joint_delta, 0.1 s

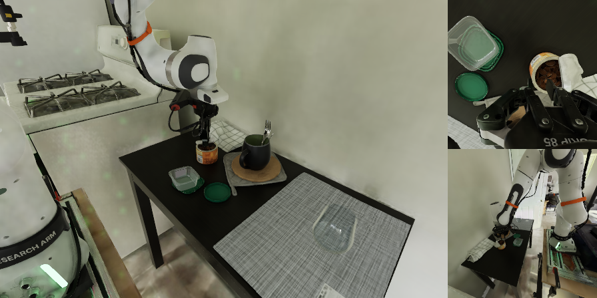R joints 11 15 3 -133 -2 151 60, 513 133 102, 2 1 -100, 71 71 2, 30. Camera 88 -437 497, 57 63 -52, 75 -67 1

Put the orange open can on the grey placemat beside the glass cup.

R503552496509495534504499
